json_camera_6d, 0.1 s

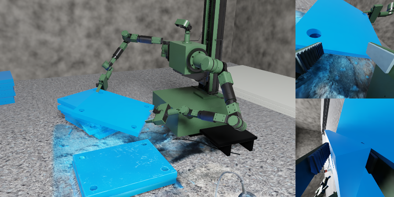R -413 -45 2164, -29 75 -59, -3 61 79, 57. L 11 126 1818, -77 19 61, 32 -71 63, 86. Camera 965, 0 -94 -34
{"right": {"position": [-0.413, -0.045, 2.164], "rotation": [-0.956, -0.247, 0.156, -0.029, 0.613, 0.790], "gripper": 0.057}, "left": {"position": [0.011, 0.126, 1.818], "rotation": [-0.552, -0.677, -0.487, 0.316, -0.710, 0.629], "gripper": 0.086}}

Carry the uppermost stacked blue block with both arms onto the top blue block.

{"right": {"position": [-0.413, -0.042, 2.167], "rotation": [-0.957, -0.240, 0.165, -0.011, 0.596, 0.803], "gripper": 0.018}, "left": {"position": [0.009, 0.129, 1.812], "rotation": [-0.566, -0.618, -0.546, 0.246, -0.759, 0.603], "gripper": 0.086}}
